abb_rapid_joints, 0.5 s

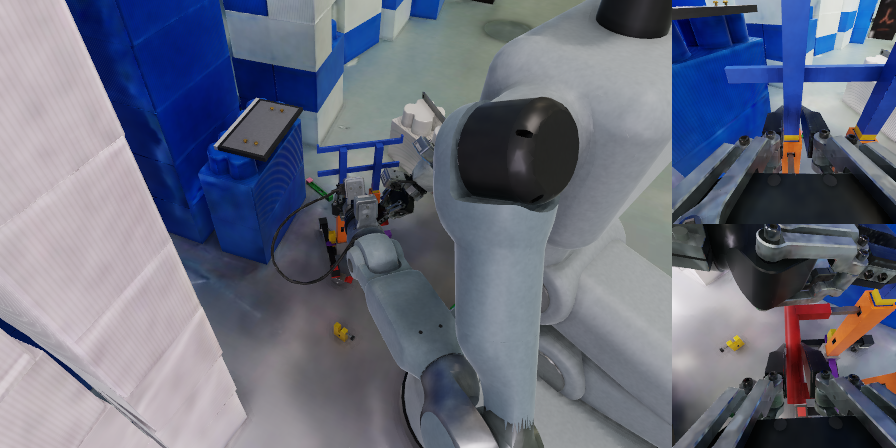R joints -37 44 -47 121 45 -36 16, 308 58 247, 36 61 -71, 86 -50 1, 16. L joints 93 -69 -15 -114 -7 3 8, 405 55 299, 84 -48 -26, -50 -86 -1, 16. Camera -143 566 1000, 50 -44 -75, -66 -75 0
T_ROB_R: MoveAbsJ [-37.0,44.2,-46.6,120.7,44.8,-36.0,15.6], vmax, fine, tool0;
T_ROB_R: g_MoveTo 16.0;
T_ROB_L: MoveAbsJ [92.7,-69.2,-15.2,-113.8,-6.6,3.3,7.6], vmax, fine, tool0;
T_ROB_L: g_MoveTo 15.9;

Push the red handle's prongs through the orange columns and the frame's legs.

T_ROB_R: MoveAbsJ [-31.6,42.9,-51.2,119.9,48.4,-33.3,16.6], vmax, fine, tool0;
T_ROB_R: g_MoveTo 0.0;
T_ROB_L: g_MoveTo 0.0;
